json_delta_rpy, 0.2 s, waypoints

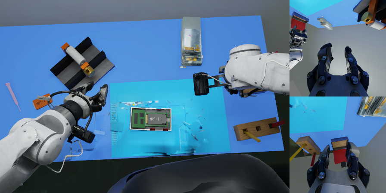R 417 -300 137, 16 -14 -98, 98 -9 17, 51. L 433 118 245, 58 -55 -60, 60 79 -15, 37. Camera 191 26 1005, 25 -5 -97, -19 -98 0

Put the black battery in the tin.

{"right": {"position": {"x": -8.2, "y": 28.2, "z": -7.6}, "rotation": {"roll": 1.1, "pitch": 1.3, "yaw": 0.0}, "grip": 0.44}, "left": {"position": {"x": 0.3, "y": 0.0, "z": 0.1}, "rotation": {"roll": -0.1, "pitch": 0.0, "yaw": 0.0}, "grip": 0.30}}
